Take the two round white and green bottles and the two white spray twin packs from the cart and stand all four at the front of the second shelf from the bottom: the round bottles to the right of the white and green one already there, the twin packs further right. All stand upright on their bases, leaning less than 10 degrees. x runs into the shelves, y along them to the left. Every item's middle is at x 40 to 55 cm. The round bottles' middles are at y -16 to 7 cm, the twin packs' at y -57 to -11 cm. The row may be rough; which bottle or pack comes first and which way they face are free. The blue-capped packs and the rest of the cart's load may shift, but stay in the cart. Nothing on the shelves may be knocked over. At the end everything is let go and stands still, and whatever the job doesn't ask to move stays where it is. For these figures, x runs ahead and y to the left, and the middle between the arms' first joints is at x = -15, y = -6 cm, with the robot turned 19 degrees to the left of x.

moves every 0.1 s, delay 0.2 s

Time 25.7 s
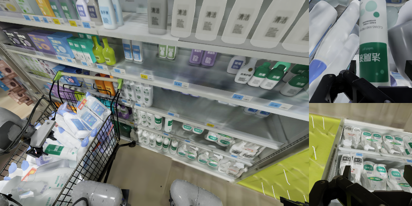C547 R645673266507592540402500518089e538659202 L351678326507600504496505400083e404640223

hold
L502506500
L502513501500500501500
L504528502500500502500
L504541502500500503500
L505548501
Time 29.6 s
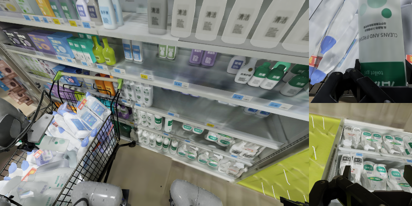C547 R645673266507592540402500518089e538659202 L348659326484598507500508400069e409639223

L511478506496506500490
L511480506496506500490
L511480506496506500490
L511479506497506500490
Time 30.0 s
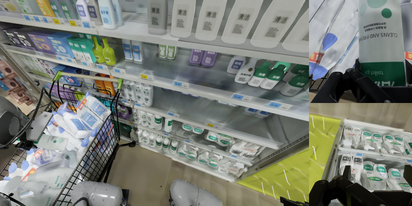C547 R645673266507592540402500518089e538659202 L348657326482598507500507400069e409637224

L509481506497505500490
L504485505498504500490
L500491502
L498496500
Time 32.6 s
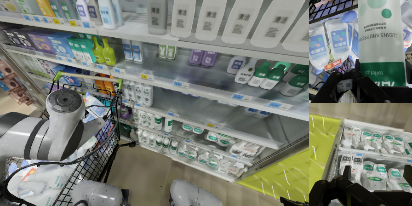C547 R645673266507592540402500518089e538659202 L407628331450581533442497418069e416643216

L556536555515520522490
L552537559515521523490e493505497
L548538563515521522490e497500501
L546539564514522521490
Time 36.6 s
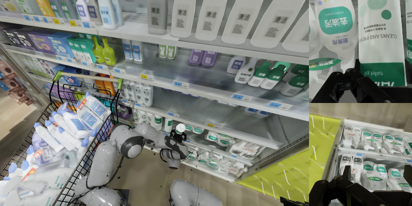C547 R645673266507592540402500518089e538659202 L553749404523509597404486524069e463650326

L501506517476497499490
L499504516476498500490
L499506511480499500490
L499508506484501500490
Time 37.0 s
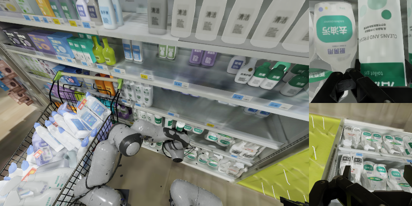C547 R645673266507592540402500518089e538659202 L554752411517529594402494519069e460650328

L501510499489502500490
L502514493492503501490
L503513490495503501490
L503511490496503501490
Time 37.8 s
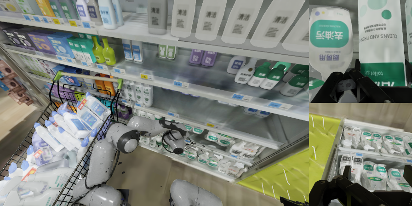C547 R645673266507592540402500518089e538659202 L553754416515543589402498518069e457650330

L502505492498502501490
L500504493
L499504494
L498504495
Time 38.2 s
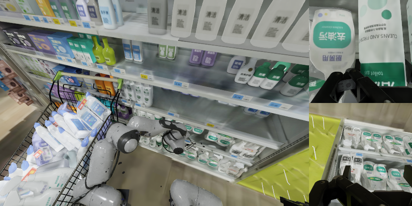C547 R645673266507592540402500518089e538659202 L554754415516544588402497519069e457650330

L498504495
L497504496
L497504496
L497504496
L497504496
L498504496
L498504496
L498504496
L497504496
L498504497
L498504498
L498504498
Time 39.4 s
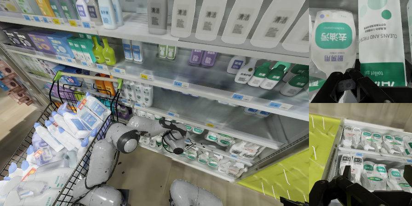C547 R645673266507592540402500518089e538659202 L555754414517545588402497520069e456650330

L498504498
L498504498499500500520
L498504499499500500520
L498504499499500500520
L498500502500499499513
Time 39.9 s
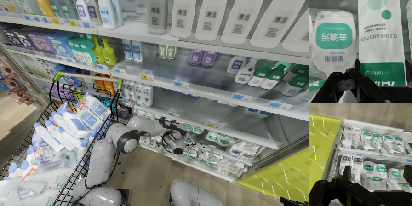C547 R645673266507592540402500518089e538659202 L555755413517545587402497521073e456650330

L499495507
L500493509
L501493508
L502494506
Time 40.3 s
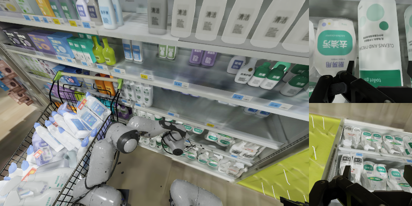C547 R645673266507592540402500518089e538659202 L554757412517547587402497521089e456650330

L503495504
L503497502
L502499501
hold
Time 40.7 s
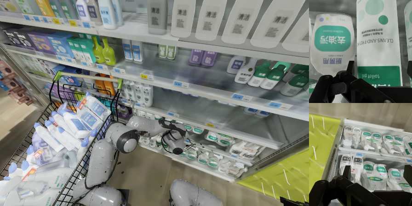C547 R645673266507592540402500518089e538659202 L553755413517546587402498520089e456650330

L500500492
L498498485
L495493469
L489488456
L483477447
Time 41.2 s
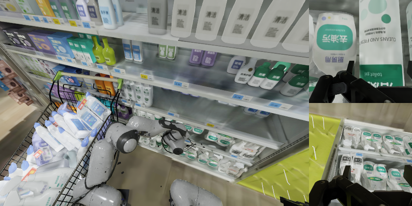C547 R645673266507592540402500518089e538659202 L555755412517546587402499520089e456649329

L478466444501498502500
L471452451498494503500
L465442460495491503500
L459429472492490504500
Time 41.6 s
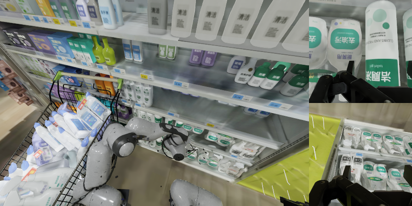C547 R645673266507592540402500518089e538659202 L554751398518549585402500520089e454642323

L455421480489491505500
L452419489489493505500
L451420493489495505500
L450426496490496505500
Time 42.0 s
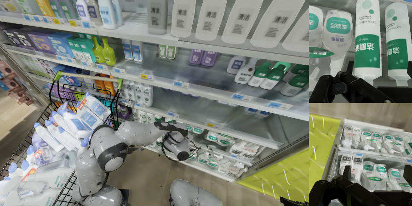C547 R645673266507592540402500518089e538659202 L547731390508558581400501509089e448629306

L451431497491497505500
L449433498492498505500
L447433500492498504500
L442431503491498503500
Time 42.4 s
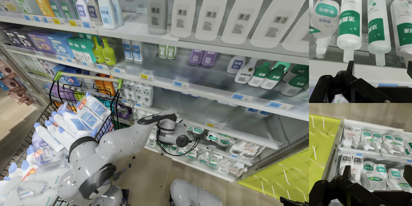C547 R645673266507592540402500518089e538659202 L535708390501568573400500502089e441621285

L440430503491498503500
L437433502491498503500
L437436500490498503500
L438439499490499503500
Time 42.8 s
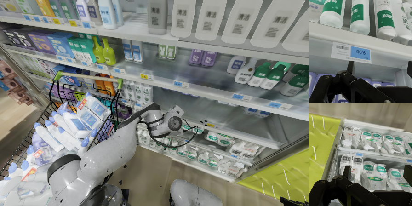C547 R645673266507592540402500518089e538659202 L520686392498574567400500497089e436620268

L438441500489499502500
L436445499489499501500
L435448499489499500500
L433451498489500500500
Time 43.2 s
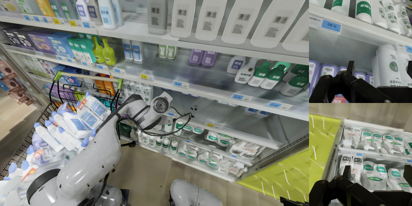C547 R645673266507592540402500518089e538659202 L500665393496579562400500493089e430620258

L432453496489500499500
L430457494490500498500
L429459492490500498500
L428463490491499497500
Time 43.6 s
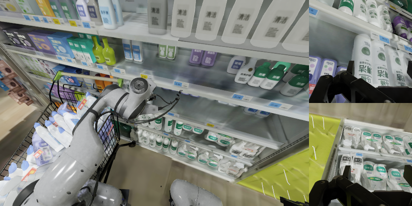C547 R645673266507592540402500518089e538659202 L479648394495583555401502489089e426621254

L427466488492499497500
L426470484492499496500
L424473481493499495500
L423477477494498495500e496504489
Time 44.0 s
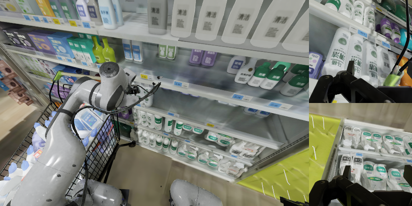C547 R645673266507592540402500518089e538659202 L456635391497586551401506484089e422622251

L422480474495498494500e497504488
L422485469495497494500
L423488465496496494500
L426494460497496493500
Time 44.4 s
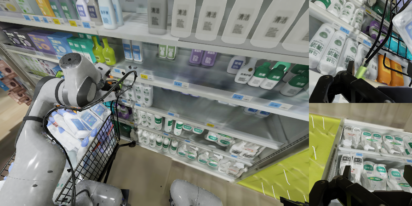C547 R645673266507592540402500518089e538659202 L431627384501588548403512479089e419624246

L428498456498496493500
L432503450498495493500
L435508446499494492500
L440515441500494492500
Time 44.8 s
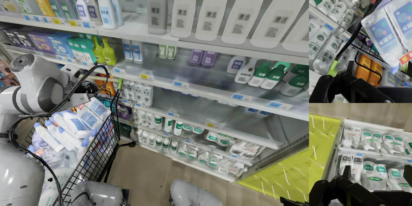C547 R645673266507592540402500518089e538659202 L407623372504588548406520471089e417627238

L444520437501493492500
L449525433501493492500
L454529429502492493500
L459533427502491494500
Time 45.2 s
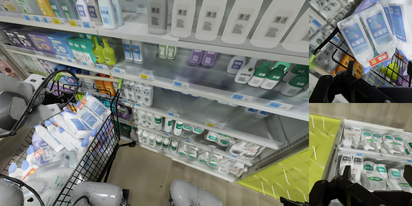C547 R645673266507592540402500518089e538659202 L386624355507586550412529462089e416633228

L463536425502490495500
L468539422503489496500
L471541421503489496500
L477544420503488497500
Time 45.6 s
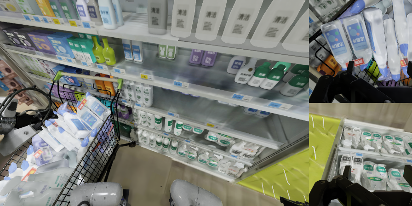C547 R645673266507592540402500518089e538659202 L373630333508583555421539453089e421644215

L481546420503487497500
L487548420504485497481
L491550421504484498481
L497552424504482498484
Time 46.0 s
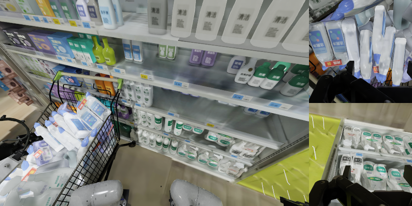C547 R645673266507592540402500518089e538659202 L364640309505580560431547444087e431658204

L501553428504481498494e570559496
L504551441504481499500e573551507
L505550452503481500500
L503547471501482501500
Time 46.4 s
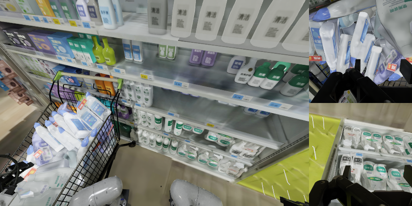C547 R645673266507592540402500518089e538659202 L362652286496575566445553436070e448675200

L500542487501484502500e562521529
L495533501500487503500e550506530
L493526508500490502500
L494516509499495502500
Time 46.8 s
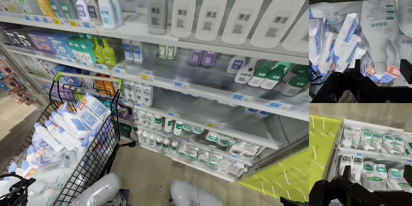C547 R645673266507592540402500518089e538659202 L364664276485573567459557429070e467685205

L495509507e514491513
L496503505e507491508
L497501503
L497501502
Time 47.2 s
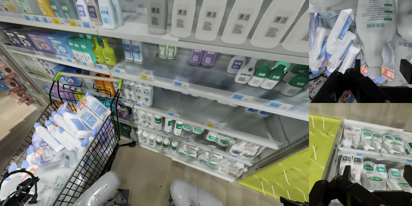C547 R645673266507592540402500518089e538659202 L364669278480573566463557426070e475686210

L496502501
L497502501
L497502500
L498501500
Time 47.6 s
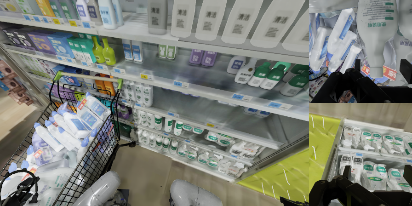C547 R645673266507592540402500518089e538659202 L363669278479572566462556427070e475685211

hold
hold
hold
hold
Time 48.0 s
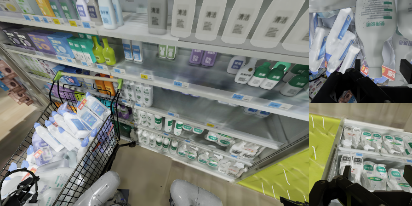C547 R645673266507592540402500518089e538659202 L363670278479573565462555426070e476683212

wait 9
L500504504
L499509508501500500500
L497520519502500501500e515497514
L495531528e520497519
L493539531
L491543530
